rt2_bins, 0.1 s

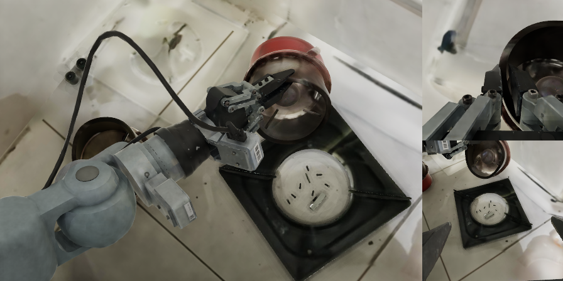R 246 -244 255, 65 41 -64, 54 -84 0, 101. L 466 -85 183, 75 -63 -20, -41 -20 -89, 10. Camera 182 -157 861, 25 21 -94, 22 -96 -16

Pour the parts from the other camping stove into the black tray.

0 128 128 128 128 128 128 0 133 138 129 120 139 134 255
